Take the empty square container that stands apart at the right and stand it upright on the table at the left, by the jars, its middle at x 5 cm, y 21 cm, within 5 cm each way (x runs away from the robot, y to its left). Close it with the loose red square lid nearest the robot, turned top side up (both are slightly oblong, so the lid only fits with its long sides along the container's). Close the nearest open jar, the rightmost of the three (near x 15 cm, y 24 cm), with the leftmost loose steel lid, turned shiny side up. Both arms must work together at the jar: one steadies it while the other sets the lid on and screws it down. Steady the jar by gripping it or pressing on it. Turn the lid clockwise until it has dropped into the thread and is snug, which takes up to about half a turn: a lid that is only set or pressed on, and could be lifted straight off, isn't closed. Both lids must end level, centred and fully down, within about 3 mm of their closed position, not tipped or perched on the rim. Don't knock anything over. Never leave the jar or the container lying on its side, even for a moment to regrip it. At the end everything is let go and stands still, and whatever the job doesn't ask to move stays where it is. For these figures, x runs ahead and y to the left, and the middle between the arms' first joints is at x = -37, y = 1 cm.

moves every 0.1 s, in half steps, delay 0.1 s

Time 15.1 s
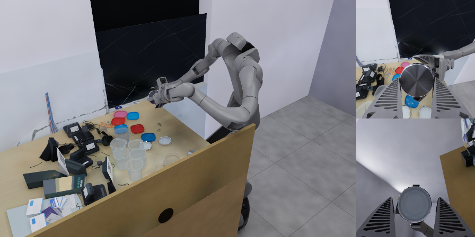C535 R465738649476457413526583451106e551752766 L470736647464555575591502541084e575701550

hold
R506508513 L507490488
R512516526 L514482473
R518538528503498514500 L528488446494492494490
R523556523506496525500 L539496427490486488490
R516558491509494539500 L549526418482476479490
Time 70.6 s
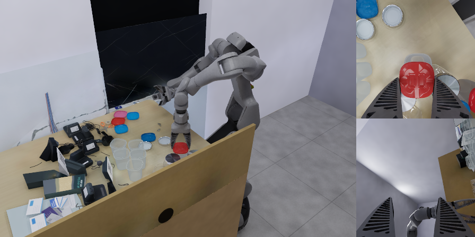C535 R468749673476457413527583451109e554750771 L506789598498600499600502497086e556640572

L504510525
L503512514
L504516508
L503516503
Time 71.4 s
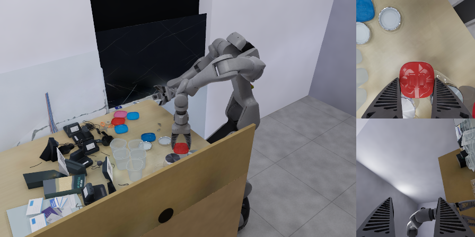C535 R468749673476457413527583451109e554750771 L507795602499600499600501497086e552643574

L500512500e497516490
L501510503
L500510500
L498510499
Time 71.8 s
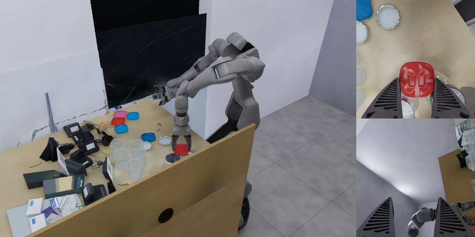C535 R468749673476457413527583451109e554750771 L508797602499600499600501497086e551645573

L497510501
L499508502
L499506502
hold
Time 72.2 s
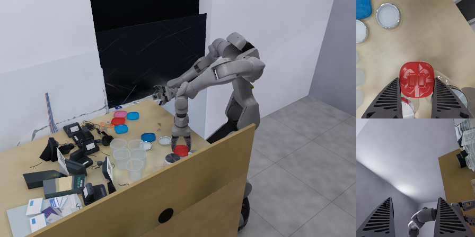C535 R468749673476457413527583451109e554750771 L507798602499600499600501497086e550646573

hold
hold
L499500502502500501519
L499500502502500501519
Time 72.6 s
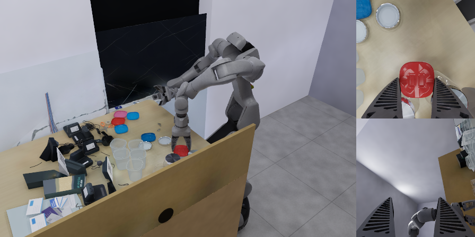C535 R468749673476457413527583451109e554750771 L507798602499600499600501497088e550646573

L500500500500500500513
hold
hold
hold
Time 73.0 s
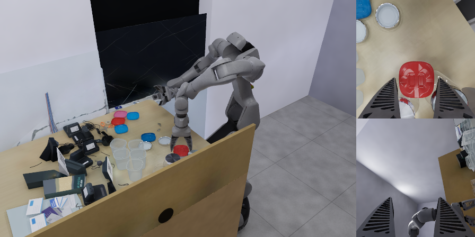C535 R468749673476457413527583451109e554750771 L507799602499600499600501497102e550646573

hold
L499490502
L499480502
L500456500
L500440500
L496434501
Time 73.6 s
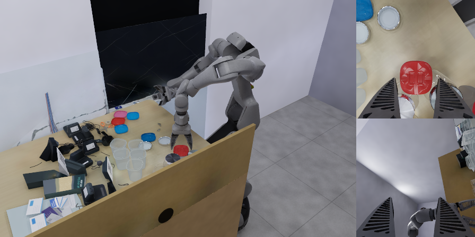C535 R468749673476457413527583451109e554750771 L508793602499600499600501497102e553643573

L497434501
L497446501
L497456501e526484492
L499470502e518492492
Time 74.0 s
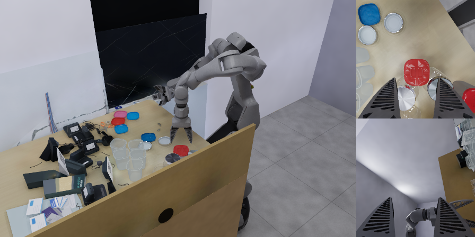C535 R468749673476457413527583451109e554750771 L507782602499600499600501497102e558637573

L499482497
L498490499
L498494499
hold
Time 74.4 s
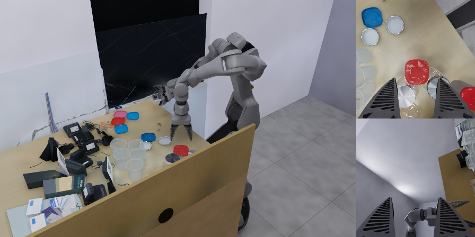C535 R468749673476457413527583451109e554750771 L507779602499600499600501497102e560636572

hold
hold
hold
hold
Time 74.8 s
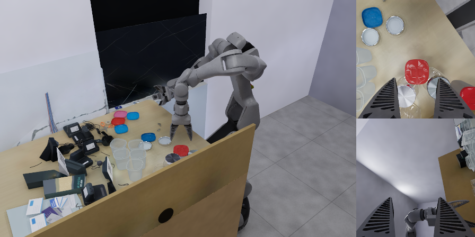C535 R468749673476457413527583451109e554750771 L507779602499600499600501497102e561635572

hold
hold
hold
hold
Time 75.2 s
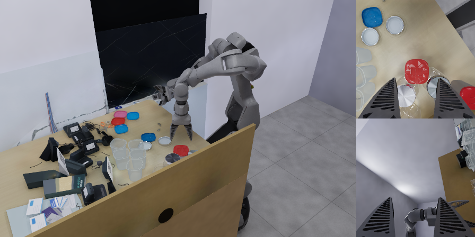C535 R468749673476457413527583451109e554750771 L507779602499600499600501497102e561635572

hold
hold
hold
hold
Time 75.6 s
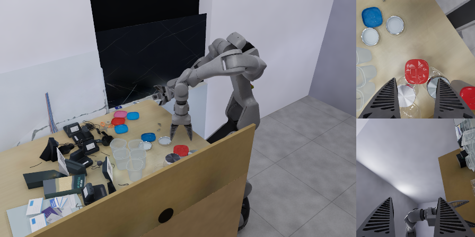C535 R468749673476457413527583451109e554750771 L507779602499600499600501497102e561635572

done
